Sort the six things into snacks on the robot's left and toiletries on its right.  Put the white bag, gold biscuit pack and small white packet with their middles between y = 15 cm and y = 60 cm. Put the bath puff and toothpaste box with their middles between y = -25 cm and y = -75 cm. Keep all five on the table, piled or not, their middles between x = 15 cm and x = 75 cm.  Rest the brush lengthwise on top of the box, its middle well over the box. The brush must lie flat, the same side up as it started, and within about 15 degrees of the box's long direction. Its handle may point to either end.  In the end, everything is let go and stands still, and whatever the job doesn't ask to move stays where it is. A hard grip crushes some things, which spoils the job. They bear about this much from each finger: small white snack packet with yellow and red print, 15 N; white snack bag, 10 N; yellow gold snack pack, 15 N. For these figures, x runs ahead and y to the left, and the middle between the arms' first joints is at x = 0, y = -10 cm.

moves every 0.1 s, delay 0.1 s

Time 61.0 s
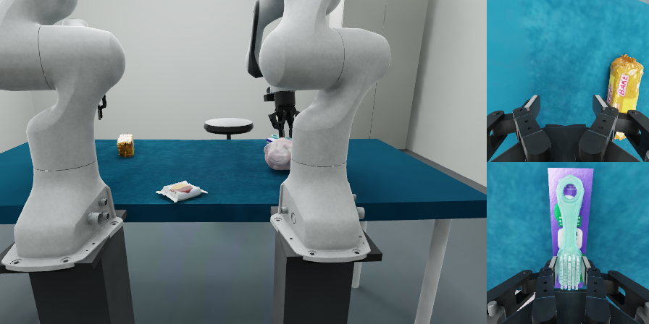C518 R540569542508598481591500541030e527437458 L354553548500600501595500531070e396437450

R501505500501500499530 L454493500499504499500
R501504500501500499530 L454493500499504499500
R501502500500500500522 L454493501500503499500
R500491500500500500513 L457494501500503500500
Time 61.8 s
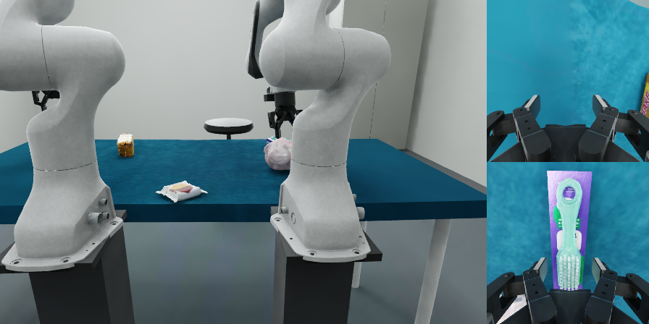C518 R539569543508598484591500542060e527436457 L329549546500600501595500531070e387442451

R500441493499500499525 L499500502499504499500
R494450482498499498522 L500500502500503499500
R487461472497498497513 L500499501500503500500
R480477461497497496469
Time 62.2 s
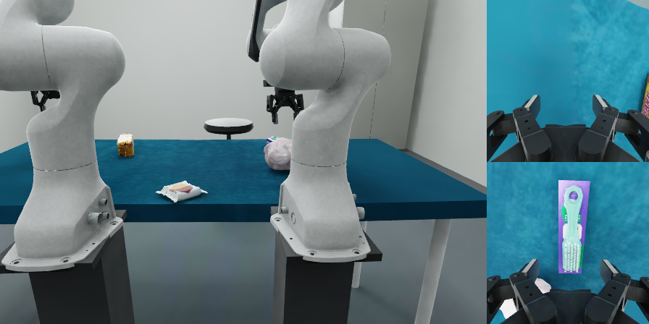C518 R538555542506599484590501543083e529431450 L328549547501600500595499530070e387443452

R475490454496497496465
R472497450497497496468
R473498450497497496478
R474498452498497496487
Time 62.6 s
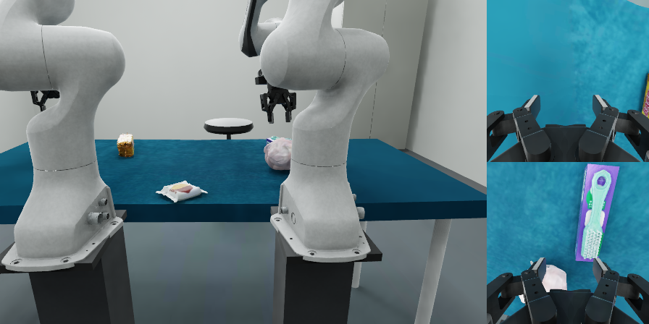C518 R531554532508598481588502548058e530427443 L328549547501600500596499528070e387443452

R475497454499497497500
R476497455500497497500
R477497456501497497500
R477497456501497497500
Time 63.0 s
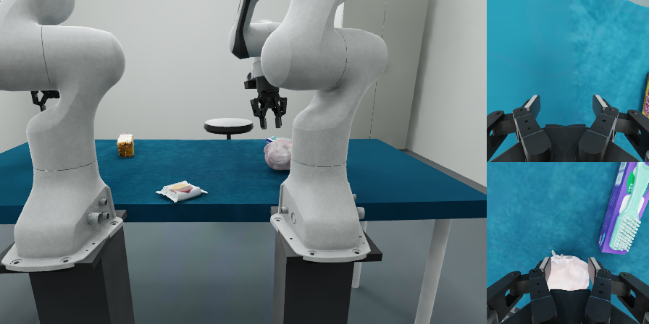C518 R522555520510597479586502552050e530424437 L328549547500600500596500528070e387443452

R476497456501497496500
R476497456500496496500
R476498457500496496500
R476498458501496497500
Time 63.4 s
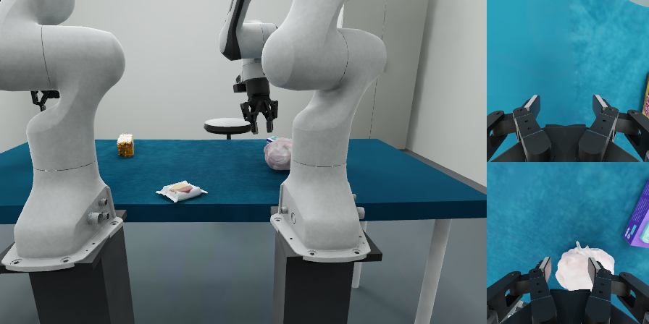C518 R514557507512597478583502556050e531422431 L328549547500600500596500528070e387443452

R477498459501497497500
R478498459501497497500
R478498459501497497500
R477499459501497497500
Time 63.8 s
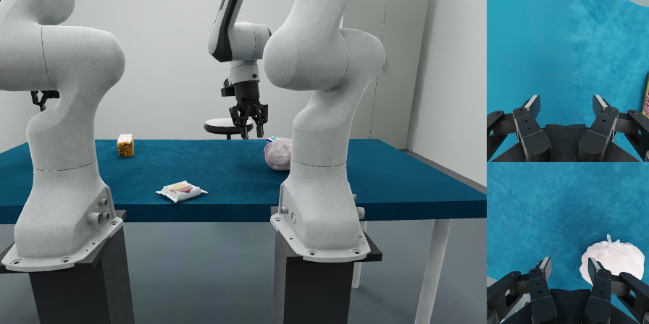C518 R506558496514596477580503560050e531420426 L328549547500600500596500528070e387443452

R476499459501497497500
R476499459501497497500
R475499459501497497500
R475499459501497498500
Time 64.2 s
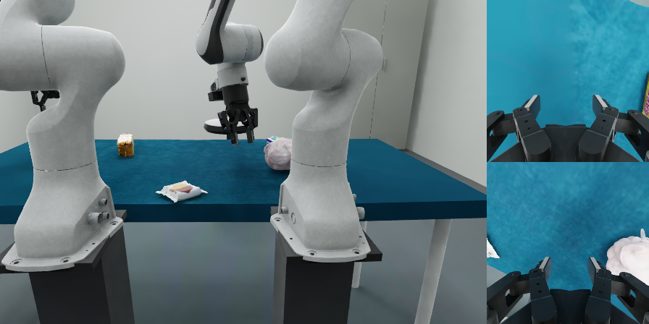C518 R499560484517596477576502565050e531420422 L328549547500600500596500528070e387443452

R474500459501498498500
R474500459501498498500
R473500459500498498500
R473500459500498499500
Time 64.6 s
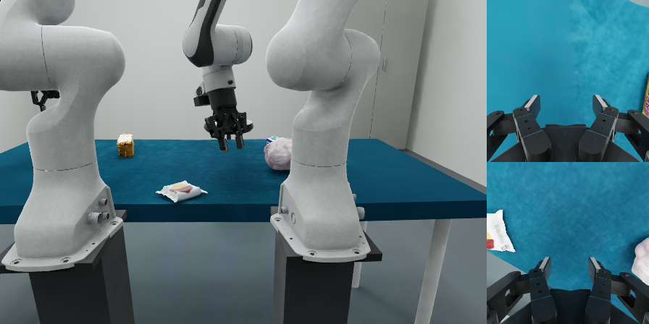C518 R491562473520595477573501569050e530419418 L328549547500600500596500528070e387443452

R473500460500498499500
R474500460501498499500
R474500460501498498500
R473500460501498498500
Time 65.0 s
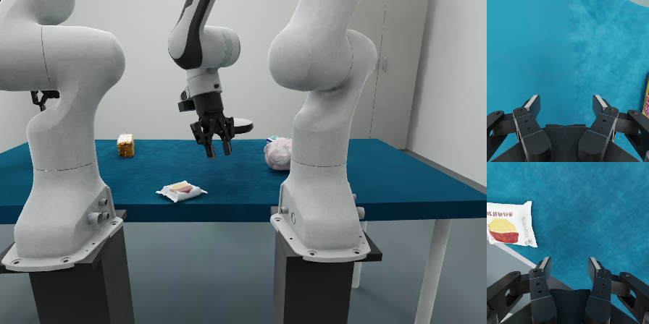C518 R483563461522595477569501572050e529419416 L328549547500600500596500528070e387443452

R474500461500498498500
R481499472
R484500475
R486501478500500499500
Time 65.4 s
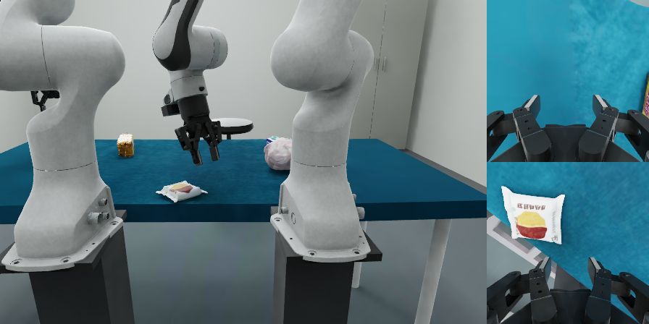C518 R476564451524594478566501575050e527419414 L328549547500600500596500528070e387443452

R486502479
R487502481
R489502483501501498500
R490502485
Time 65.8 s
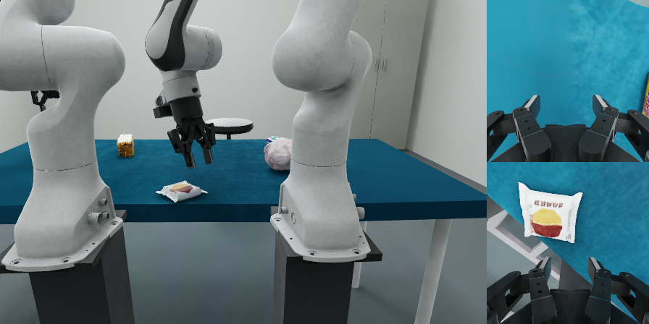C518 R472564445524594478565501576050e526419414 L328549547500600500596500528070e387443452

R491502487500501498500
R491501488
R491501489
R490501490500501498500
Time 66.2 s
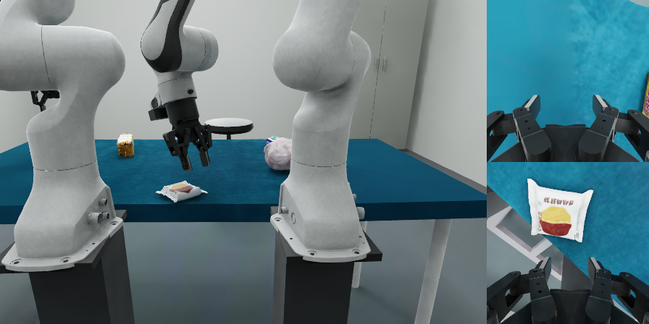C518 R471565442525594478564501577050e525419413 L328549547500600500596500528070e387443452

R490501490
R491500492
R492500495
R493499497
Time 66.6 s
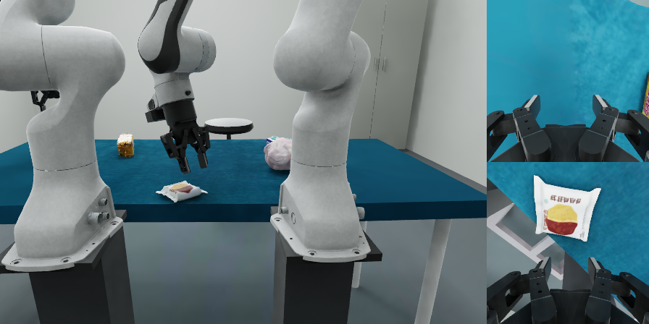C518 R470565440526594478563501578050e525419413 L328549547500600500596500528070e387443452

R494499498
R494499498
R494499498
R494499498
R496499498
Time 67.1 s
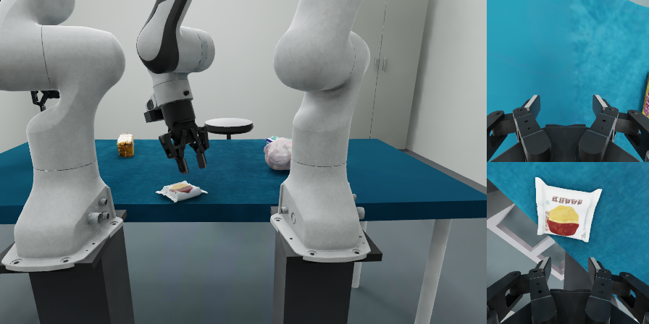C518 R469565440526594479564500577050e524419413 L328549547500600500596500529070e387443452

hold
hold
R503499500
R503498501
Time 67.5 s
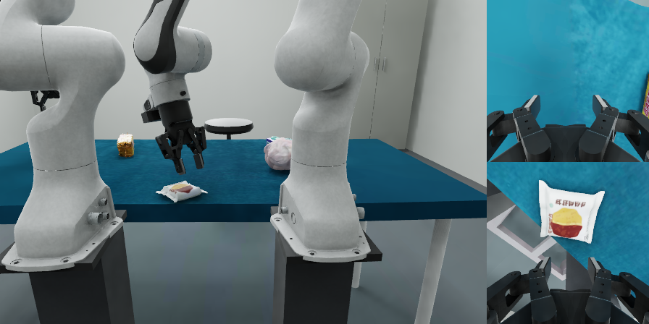C518 R468565439526594478564500577050e523420414 L328549547500600500596500529070e387443452

R502498501
hold
hold
hold
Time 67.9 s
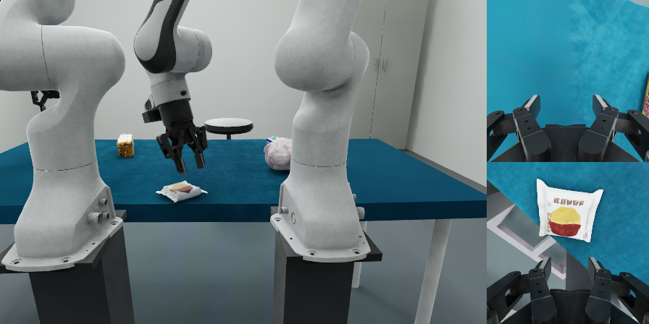C518 R468565439527594478565500576050e523420414 L328549547501600500596499528070e387443452

hold
R508507493
R515515487
R523524480
R527531477
R523532480
R517530485
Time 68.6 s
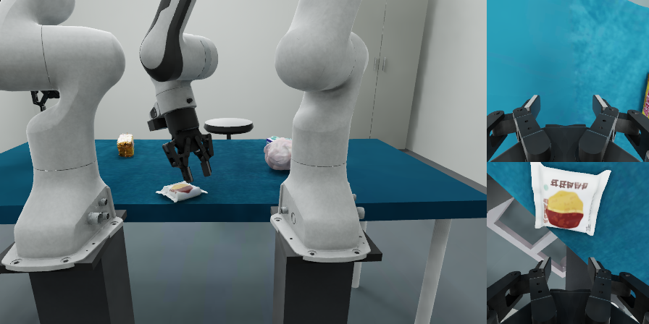C518 R474570435528593477565499576050e523420414 L328549547500600500596500528070e387443452

R509527491
R504526495
R501519497
R500514497
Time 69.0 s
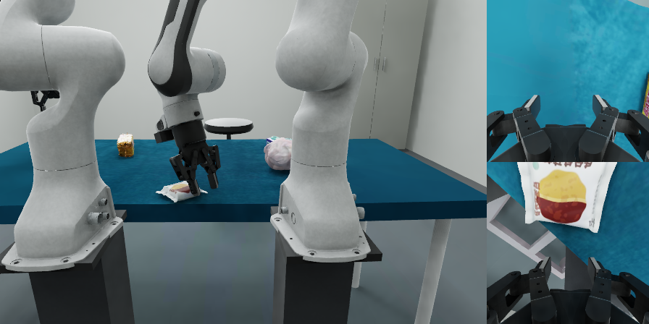C518 R477577432528593477565499576050e519421416 L328549547500600500596500528070e387443452

R495509503
R489506508
R483504513
R480504517
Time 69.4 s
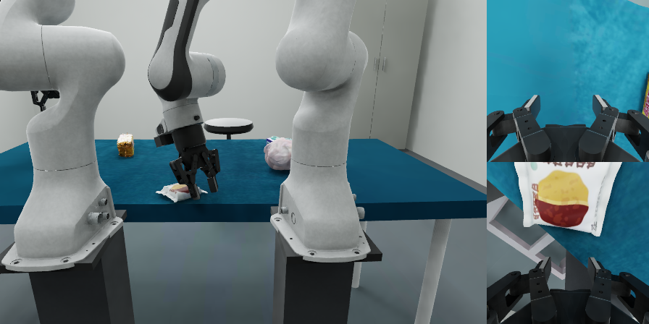C518 R476578432528593477565500576050e517422418 L328549547500600500596500528070e387443452

R480505519
R482506521
R479506525502499501500
R476506529503499502500
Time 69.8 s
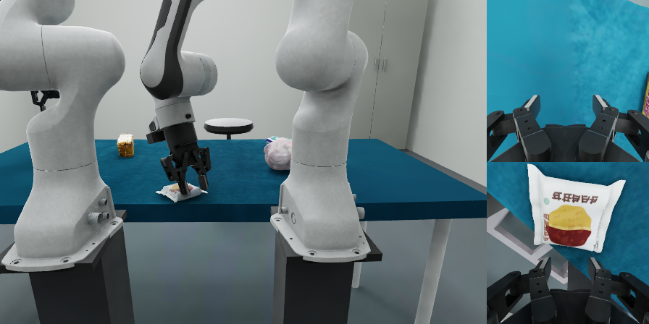C518 R470578436525594478565501576050e514423420 L328549547500600500596499529070e387443452

R472506533503499502500
R469506535504500503500
R468507535504500503500
R468507535504500503500
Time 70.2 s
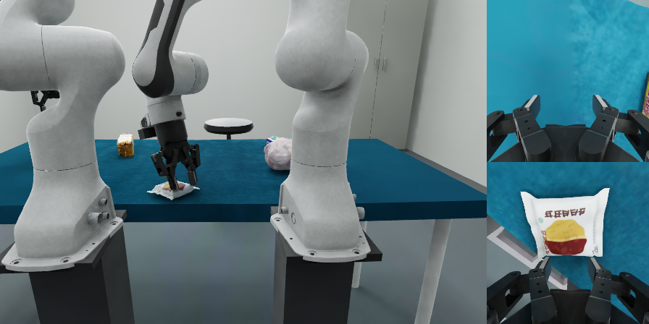C518 R461578444522595480564501576050e511424424 L328549547500600500596499529070e387443452

R468508535504500503500
R467508535505500503500
R467509535505500503500
R466509535505500503500
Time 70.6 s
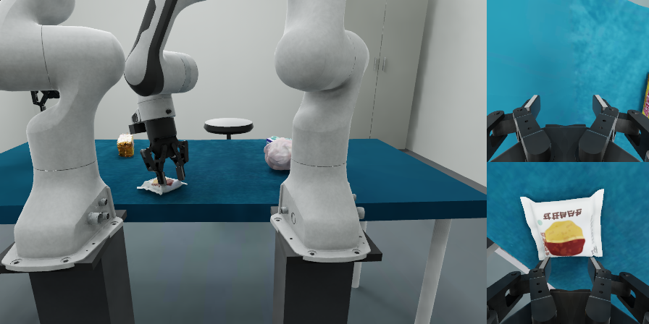C518 R452578452519597483564501577050e507427427 L328549547500600500596499529070e387443452

R466509535505500503500
R466509536505500503500
R466510536505500504500
R466510536504500504500
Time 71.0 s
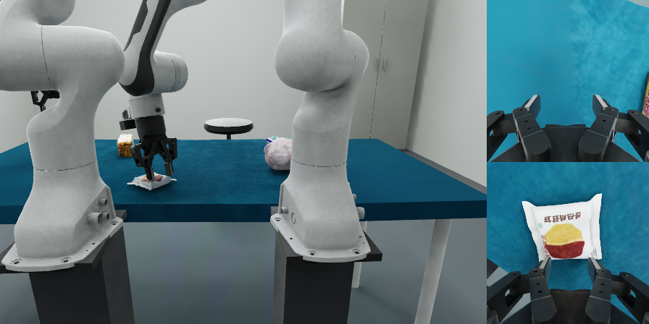C518 R442578460515598487564500577050e503430431 L328549547500600500596499529070e387443452

R465510536504500504500
R465510536505500504500
R465510536505500504500
R465510536505500504500
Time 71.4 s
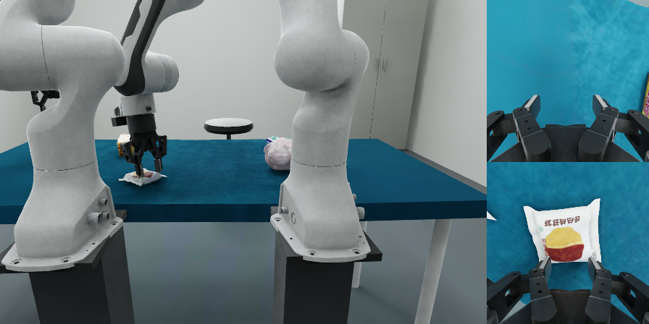C518 R432578469511599490564500577050e498434435 L328549547500600500596499529070e387443452

R465510536505500504500
R464510536505500504500
R464510536505500504500
R464510536505500504500
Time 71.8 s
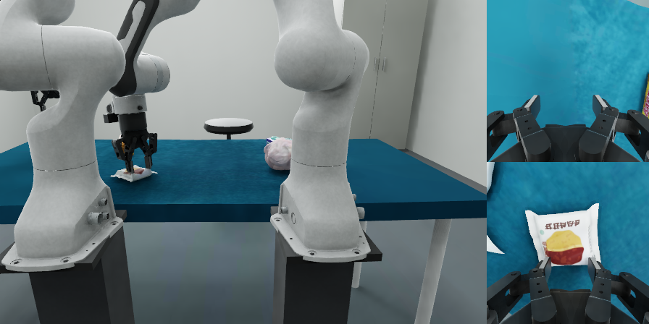C518 R422578477507600493564500577050e494438438 L328549547500600500596499529070e387443452

R464510536505501504500
R465510536505501504500
R466510536504501504500
R466510535504500504500
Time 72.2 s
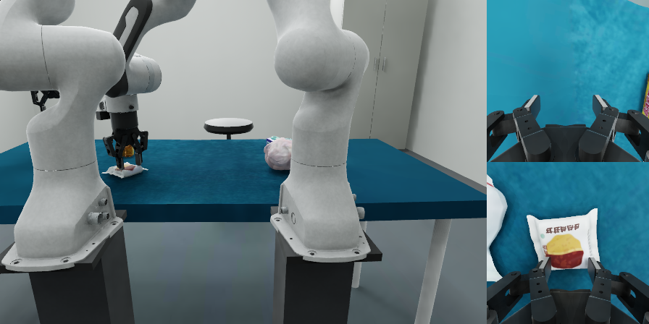C518 R412578486503600497564500577050e490442441 L328549547500600500596499529070e387443452

R471510532503500502500
R475510528
R484510520
R491510515
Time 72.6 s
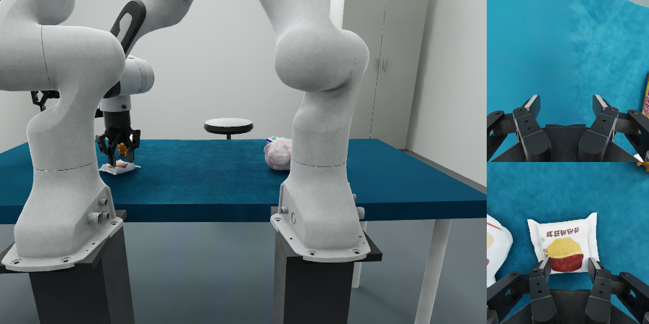C518 R404578492500600499564500576050e487447444 L328549547500600500596499529070e387443452

R501501506
R509491499
R513480495
R517469492
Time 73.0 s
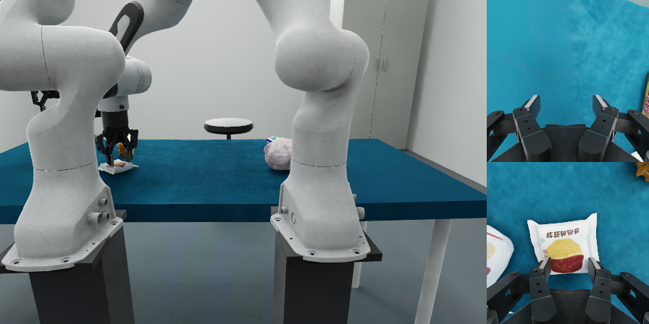C518 R402578494500600499565500576050e486448444 L328549547500600500596499529070e387443452

R518459491501500500535
R518454490501500500535
R518452490501500500532
R518454490501500500523
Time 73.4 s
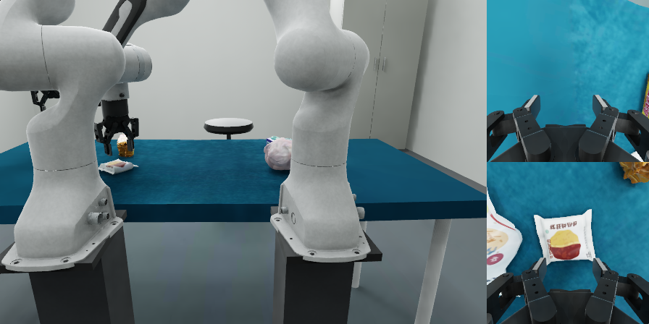C518 R404568493501600500564500577066e490443442 L328549547500600500596499529070e387443452

R517457491501500500514
R517461491500501500505
R515474493
R513485494
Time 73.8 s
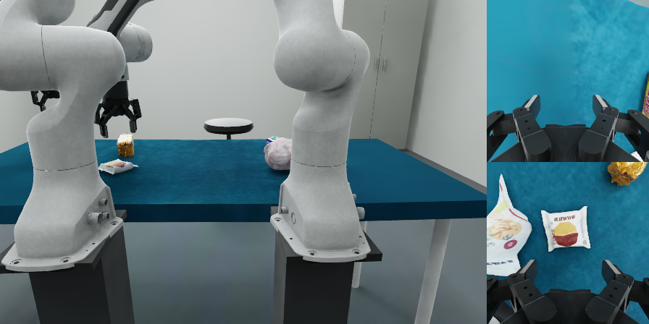C518 R406556491501600501564499577085e496437438 L328549547500600500596499529070e387443452

R511495495
R509500495
R508501496
R507500497
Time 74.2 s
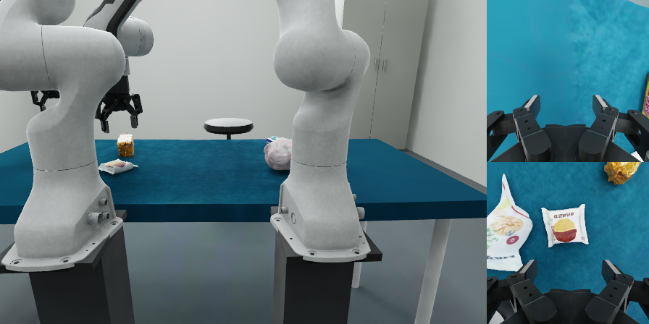C518 R407553490501600500564499577085e497435437 L328549547500600500596499529070e387443452

R506499498
R504498499
R502498500
hold
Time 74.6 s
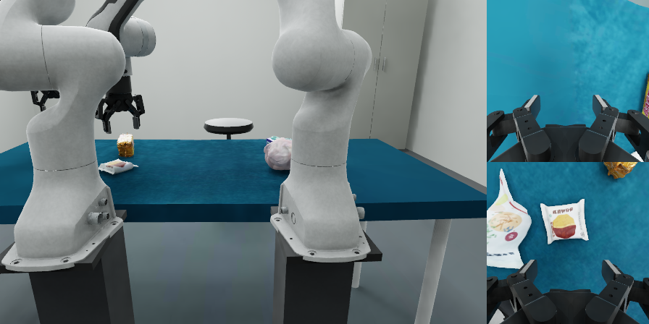C518 R409553490501600499565500576085e499434437 L328549547500600500596499529070e387443452

hold
R498501501
R499502502
R499501502
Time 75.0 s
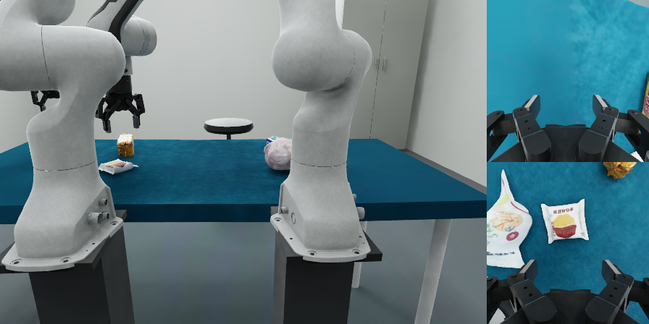C518 R409553489500600500565500576085e499434437 L328549547500600500596499529070e387443452

R499501502
R499501502
R499501502
hold
hold
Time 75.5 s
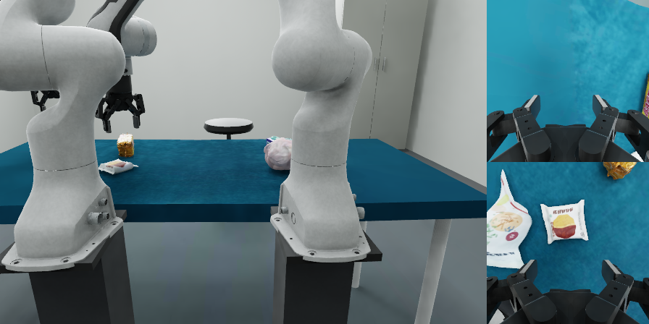C518 R409553490500600500565500576085e499434437 L328549547500600500596499529070e387443452

hold
hold
hold
hold
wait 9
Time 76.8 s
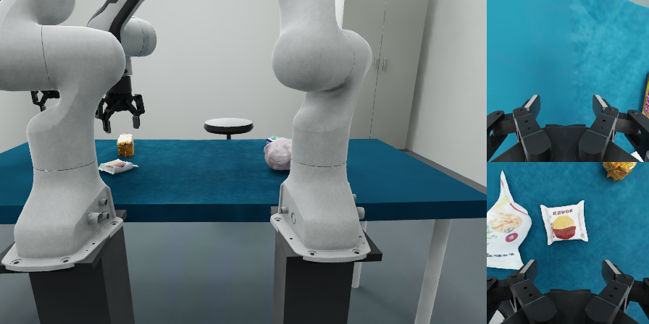C518 R409553490500600500565500576085e499434437 L328549547500600500596499529070e387443452

hold
hold
hold
hold
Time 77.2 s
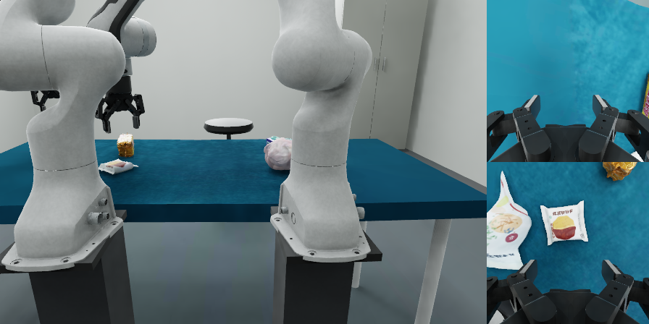C518 R409553490500600500565500576085e499434437 L328549547500600500596499529070e387443452

done
